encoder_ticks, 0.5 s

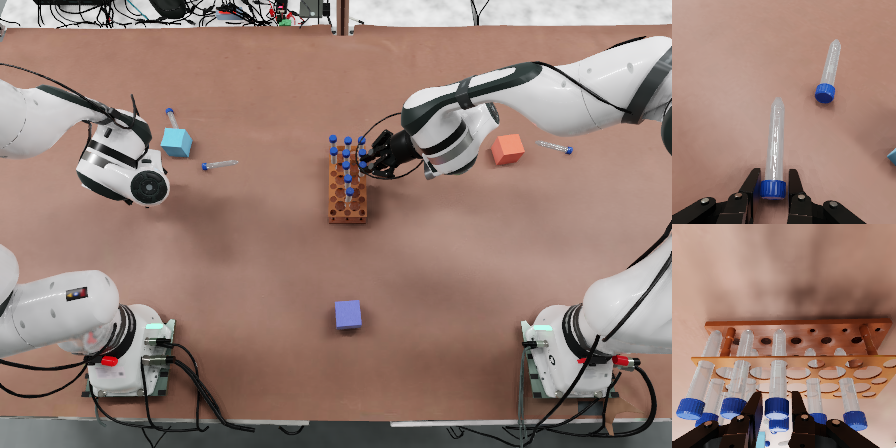R joints -7 35 54 -127 67 175 59, 422 -51 104, 2 67 -74, -100 2 -2, 28. L joints 15 15 -18 -154 114 145 -161, 408 571 18, 41 45 -79, 74 -67 0, 26. Camera -91 18 1045, 35 1 -94, 0 -100 -1
1970,2449,2668,606,2812,4040,2721,28,2219,2221,1844,298,3348,3693,219,26

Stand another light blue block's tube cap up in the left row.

1974,2443,2667,606,2824,4040,2718,29,2219,2220,1842,296,3350,3690,220,0
